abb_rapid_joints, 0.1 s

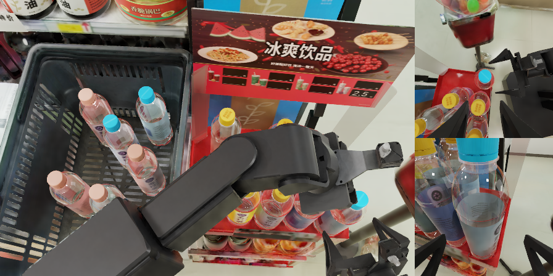R joints 13 6 -2 -123 -7 -2 40, 378 -226 111, 94 1 -34, 1 -100 -1, 99. L joints 81 -3 -73 73 85 -33 -67, 428 -169 291, -11 -60 -79, -98 19 0, 39. Camera 309 70 870, 39 -10 -92, -24 -97 0
T_ROB_R: MoveAbsJ [12.9,5.8,-1.7,-123.0,-6.5,-1.8,40.0], vmax, fine, tool0;
T_ROB_R: g_MoveTo 99.0;
T_ROB_L: MoveAbsJ [81.0,-3.2,-73.3,73.0,84.7,-33.3,-67.4], vmax, fine, tool0;
T_ROB_L: g_MoveTo 39.2;

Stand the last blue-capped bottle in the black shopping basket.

T_ROB_R: g_MoveTo 98.9;
T_ROB_L: MoveAbsJ [80.8,-0.8,-74.3,69.9,84.0,-35.5,-67.1], vmax, fine, tool0;
T_ROB_L: g_MoveTo 39.6;
